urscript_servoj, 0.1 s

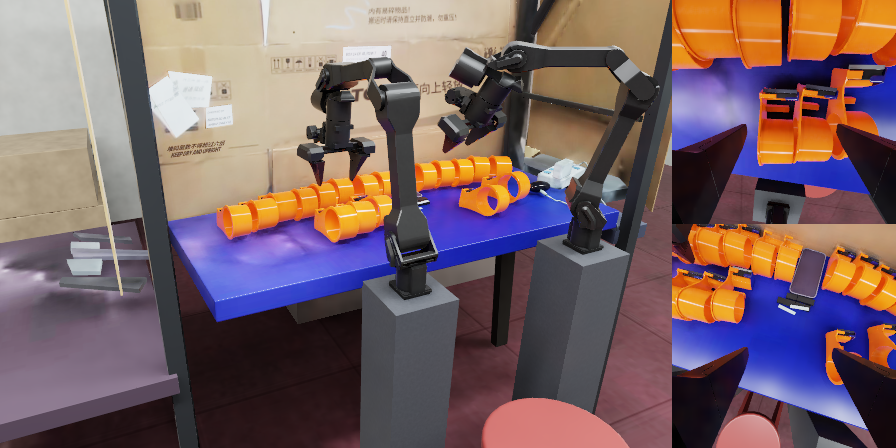R joints 54 75 74 -63 19 32, 221 -21 209, 51 14 -85, 30 -95 2, 80. L joints 1 103 91 -77 -3 -8, 332 243 128, 0 5 -100, 14 -99 -5, 86. Camera -813 751 573, 83 -37 -41, -41 -91 -1
servoj([0.9497, 1.3107, 1.2931, -1.1020, 0.3386, 0.5601]) # right
rq_move(18) # right
servoj([0.0136, 1.8055, 1.5830, -1.3508, -0.0528, -0.1314]) # left
rq_move(0) # left

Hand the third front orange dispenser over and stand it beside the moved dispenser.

rq_move(17) # right
servoj([0.1127, 1.7965, 1.5191, -1.3236, -0.0733, 0.0026]) # left
